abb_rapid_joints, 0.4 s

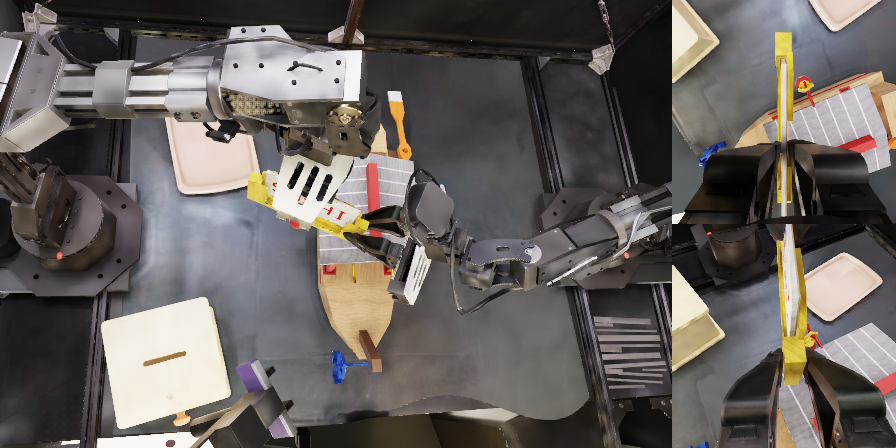R joints 19 6 10 -61 43 80, -61 56 252, 35 79 -50, 92 -40 1, 13. L joints -7 2 -18 2 107 -163, -35 116 318, 2 0 -100, 92 -40 2, 3. Camera -255 197 861, 31 -18 -93, -4 -98 18
T_ROB_R: MoveAbsJ [19.3,5.6,9.8,-61.4,43.0,80.0], vmax, fine, tool0;
T_ROB_R: g_MoveTo 12.5;
T_ROB_L: MoveAbsJ [-7.3,1.9,-17.9,1.8,107.0,-162.9], vmax, fine, tool0;
T_ROB_L: g_MoveTo 3.2;

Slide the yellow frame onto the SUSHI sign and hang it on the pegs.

T_ROB_R: g_MoveTo 0.0;
T_ROB_L: MoveAbsJ [-7.3,0.6,-14.1,1.8,104.6,-163.2], vmax, fine, tool0;
T_ROB_L: g_MoveTo 0.0;
